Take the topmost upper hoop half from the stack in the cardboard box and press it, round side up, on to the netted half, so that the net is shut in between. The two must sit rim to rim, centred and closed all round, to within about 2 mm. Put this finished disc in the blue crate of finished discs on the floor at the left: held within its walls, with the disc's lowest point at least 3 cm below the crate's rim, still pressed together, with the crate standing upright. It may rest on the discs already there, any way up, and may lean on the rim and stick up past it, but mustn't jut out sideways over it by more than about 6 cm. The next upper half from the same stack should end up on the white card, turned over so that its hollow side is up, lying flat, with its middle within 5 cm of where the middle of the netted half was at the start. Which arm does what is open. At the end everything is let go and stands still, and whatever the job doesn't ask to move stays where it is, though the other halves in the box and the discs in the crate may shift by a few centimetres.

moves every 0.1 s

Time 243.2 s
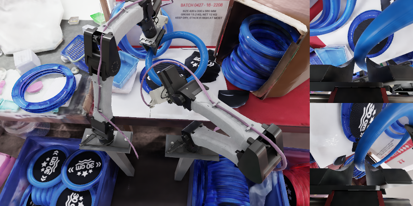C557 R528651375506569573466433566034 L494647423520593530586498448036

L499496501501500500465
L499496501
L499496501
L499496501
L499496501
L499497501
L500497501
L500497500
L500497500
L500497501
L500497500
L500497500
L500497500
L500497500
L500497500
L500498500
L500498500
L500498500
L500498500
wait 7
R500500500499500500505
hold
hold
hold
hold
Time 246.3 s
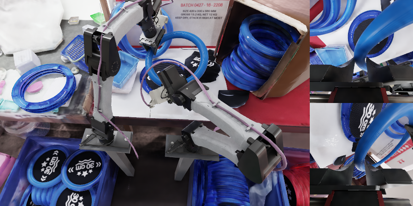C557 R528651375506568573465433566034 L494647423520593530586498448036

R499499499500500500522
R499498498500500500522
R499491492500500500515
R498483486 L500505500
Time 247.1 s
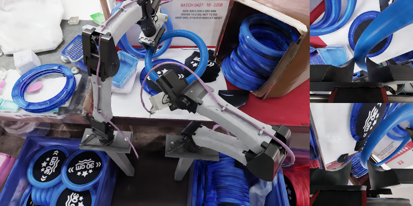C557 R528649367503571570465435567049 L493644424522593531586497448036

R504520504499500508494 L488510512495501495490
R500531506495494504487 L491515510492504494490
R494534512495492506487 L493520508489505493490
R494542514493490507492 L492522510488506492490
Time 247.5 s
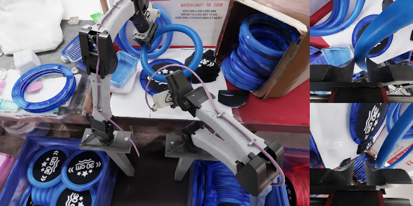C557 R530657371499572570473433569033 L487643429526592529586491450036

R493532508493490504500 L494520507490505494490
R488532511492489504493 L494519507491506493490
R485531517494489505493 L494517508490507491490
R488533517494491505500 L494518509490507491490
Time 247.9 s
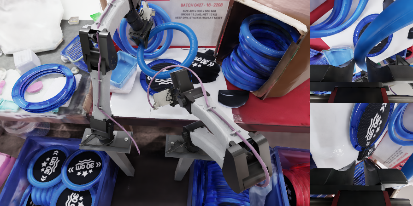C557 R529666377490575565473435571027 L483644432532592523585483449036

R489532512493491504495 L494520508491505492490
R488524511495492504500 L499519504492505494490
R489519510496493504500 L503516501493505494490
R492516508497495503500 L504515501494505495490
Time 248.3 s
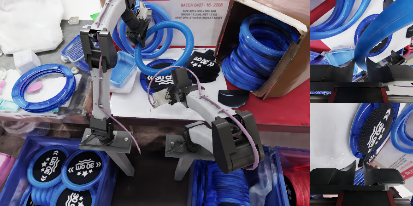C557 R526673382484578560471438573022 L481645434536591520583478449036

R494513506498496502500 L503516500494504496490
R495510505499497502500 L503517500493503496490
R496509504499497502500 L503517499493503497490
R497508504 L503517499494503497490
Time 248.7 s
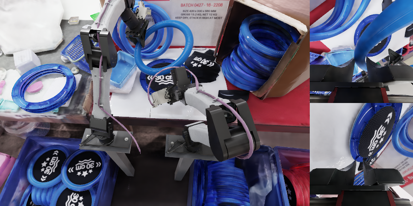C557 R524677384481580557471439574022 L481645435537591519582477448036

R497507505 L503517499494503498490
R497507506500497501500 L503516498494503498490
R498505504 L503514499495502498490
R498502502 L502508499497501498490
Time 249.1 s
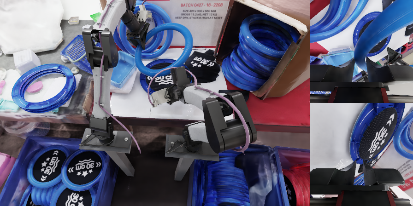C557 R524679386480580556471441575022 L481649435539591514581473448036

R498499502 L501502499
R499499502
R499499502
R499499502
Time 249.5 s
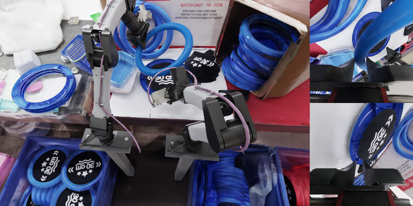C557 R523679386479580556471440574022 L482649435540590514580472447036

hold
hold
R501502499
R501502499
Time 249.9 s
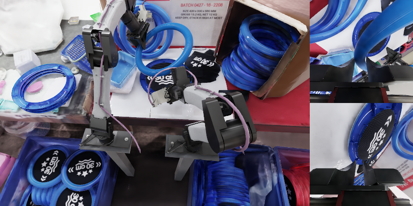C557 R523678386478579557470439573022 L482649435540590514580472447036

hold
hold
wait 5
R500503500
R499506501
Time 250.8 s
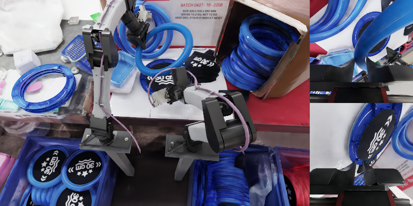C557 R523679387478579557470439573022 L482649434540591513580472448036

R499511501
R499515500
R499515499
R499514498
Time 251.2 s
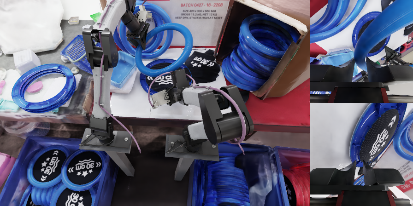C557 R523683387478579558470438573022 L482649434540591513580472448036

R503509491497501499500
R507506483494501498500
R511506473492501497500
R513505469491501497500
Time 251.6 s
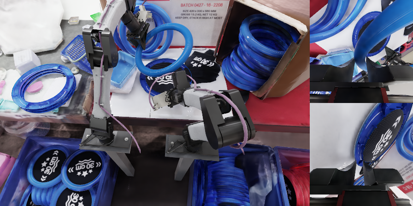C557 R525684382480582553469443576021 L482649434540591513580472448036

R514504468491501496500
R512499474493500497500
R511497476495500497500 L501502499500500502490
R512498476495499497500 L502504499
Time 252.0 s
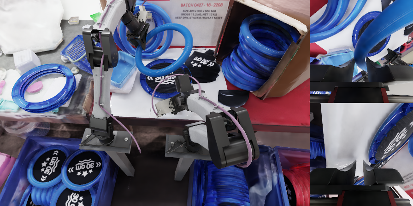C557 R529685371484588544469453582021 L481650434540591513581472448036

R509496480495499497500 L509513496500503507490
R507494486496499498500 L515519494500505511490
R504485490497499498500 L522526493500508515490
R503474495499499498500 L525532492500510518490
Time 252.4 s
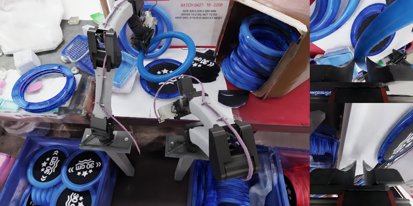C557 R532685363486593535467462587021 L486656431531595509580479443036

R500472504 L516528496500507514490
R503470499503499500500 L512531498499508515490
R508472487500500499500 L513531499499510516490
R509473485 L514534500499512517490
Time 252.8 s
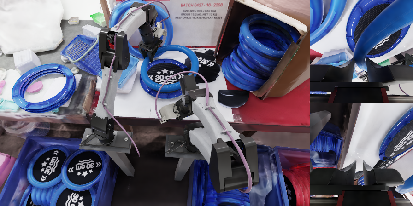C557 R535679358488594532467465588021 L491668428517599502577488437036

R505474493504499500500 L518530499500515515490
R502481498504498500500 L513516502502512510490
R500485503503498500500 L511509503504511507490
R499488505503498500500 L510506503504510506490
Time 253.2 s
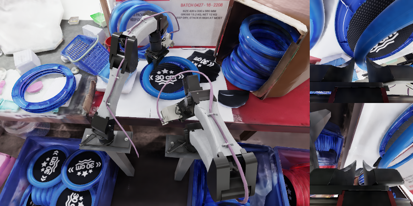C557 R536676356488593534467464587021 L495676426506600497570494429036

R499489504 L510507501503509506490
R499490503 L510506501502508504490
R499490503 L509505501502507503490
R499491504 L508502503503506502490
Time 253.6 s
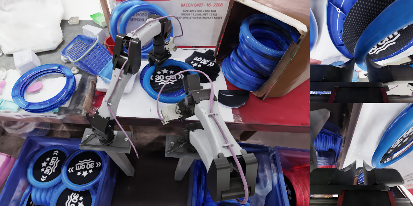C557 R536674357488593535466463586021 L497679424502600496566496425036

R499494502 L508502502503506502490
R500498501 L510503501503506503490
L509504500502506503490
L508505500502506503490
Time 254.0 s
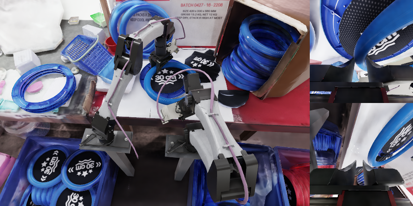C557 R536674357487593535465463586021 L498681423499600496564497423036

L507504501502505502490
L506501502502504501490
L504500502502503501490
L504500503502503501490
L504500503502503501490
L504500503502503501490
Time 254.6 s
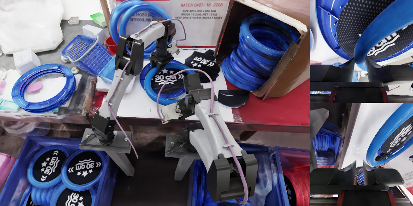C557 R536674357487593535466463586021 L499681423498600495563497422036

L505500504503503501490
L505498504503503500490
L503497503502502500490
L501497502
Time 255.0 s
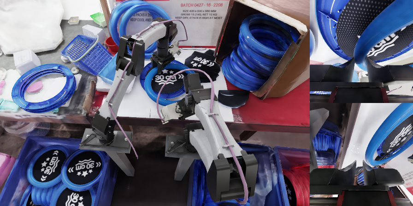C557 R536673357487593535466463586021 L500681423498600497561499421036

L500499502
hold
hold
hold
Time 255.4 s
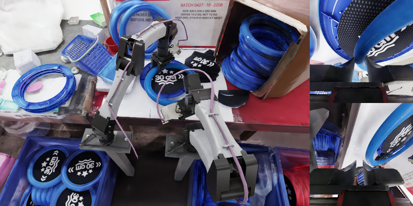C557 R536673357487593535466463586021 L500681423498600497560499420036

hold
hold
R499492503500500500489
R498484505500500500489
R493480516496500499483
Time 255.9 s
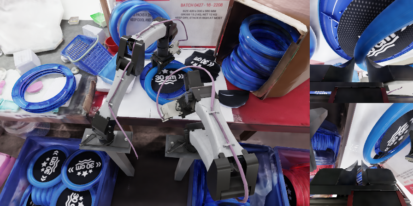C557 R535669359487592536465462586007 L500681423498600497560499420036

R488481524493501497490
R490489518493501497500
R491494522493503496500
R490497528492503495500
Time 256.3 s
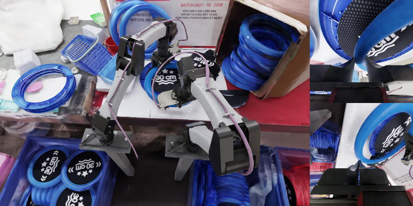C557 R531665367488596527464470588000 L500681424498600497560499420036

R489498529492503494500
R489508528492503494500
R489514529493503494500
R492513522495502495500
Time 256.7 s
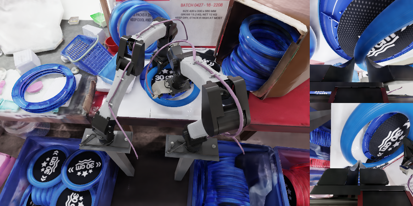C557 R527668378493598516463482591000 L500681424498600497560499420036

R493519519494502495500
R492521520495501495500
R493519517496501496500
R497521508497501496500
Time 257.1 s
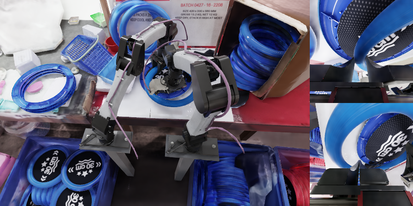C557 R525675384495599510463489592000 L500681424498600497560499420036

R498521506499501497500
R498521503499501497500
R500521497498501497500
R502521493498501497500
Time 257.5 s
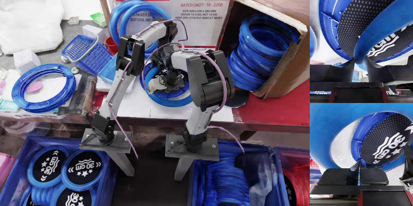C557 R523679389495599513464486592000 L500681424498600497560499420036

R503522489496501497500
R504519487496501496500
R503517488496501497500
R503517489497501497500
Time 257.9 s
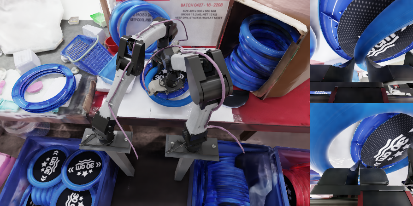C557 R523682389495599513464486592000 L500681424498600497560499420036

R503518488497500497500
R504516487496500497500
R504515487496500497500
R503515488496500497500
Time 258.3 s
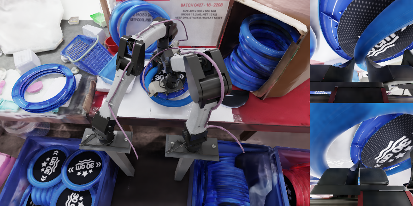C557 R523684389495599513464486592000 L500681424498600497560499420036

R503514488496500497500
R503513488496500497500
R503511488497500497500
R503510488497500497500
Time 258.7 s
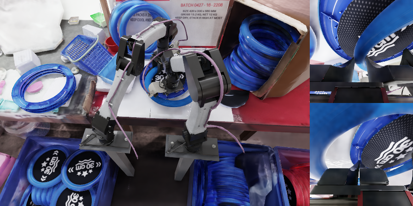C557 R523685389495599512464487592000 L500681424498600497560499420036

R504510488497500497500
R504510488497500497500
R503510488497501497500
R503510488497501498500
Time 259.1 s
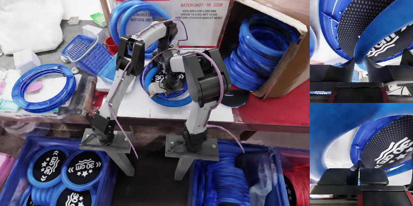C557 R523685389496599513463487592000 L500681424498600497560499420036

R503509488496501498500
R503509488496501498500
R503510488496501498500
R503504489496501498500
R503498489496501498500
R504485492496500498514
